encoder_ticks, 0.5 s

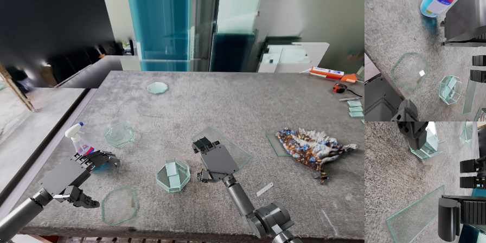R joints -106 113 -111 84 145 -28 -1, 465 -79 135, 37 27 -89, -93 11 -35, 78, tips -59 -49 146, -81 -137 145, -57 -157 143, -6 -90 65. L joints -59 -99 -131 118 -106 -73 -92, 350 294 179, -5 -35 -94, 99 -12 -1, 123, tips -61 49 146, -92 187 127, -70 213 122, -11 105 32. Torso joints 116. Base. Camera 58 1 758, 72 0 -69, 0 -100 -1
842,3330,789,3001,3700,1732,2038,78,-59,-49,146,-81,-137,145,-57,-157,143,-6,-90,65,1376,923,553,3391,838,1219,1000,123,-61,49,146,-92,187,127,-70,213,122,-11,105,32,116,0,0,2048

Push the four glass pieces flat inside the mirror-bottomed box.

808,3330,802,3060,3695,1753,2051,89,-59,-46,147,-83,-140,146,-59,-159,143,-6,-90,64,1348,891,599,3371,890,1246,1026,124,-61,49,146,-92,187,127,-70,213,122,-11,105,32,116,0,0,2048
